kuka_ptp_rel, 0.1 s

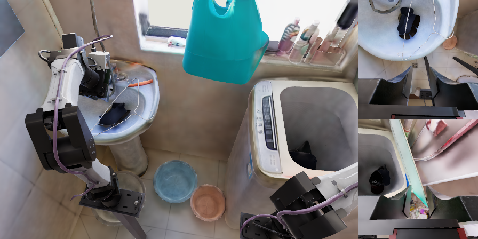R joints -56 66 88 -46 -22 -43, 215 -521 870, 78 -49 -39, -27 -82 50, 36. L joints 25 82 76 -57 12 21, 292 379 673, 49 0 -87, 0 -100 0, 40. Camera -200 -7 1288, 58 12 -80, 19 -98 0

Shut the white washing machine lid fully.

R: PTP_REL {A1 3.77, A2 -2.92, A3 -3.34, A4 1.08, A5 4.11, A6 -0.48}
R: GRIP(36.3)
L: GRIP(40.4)
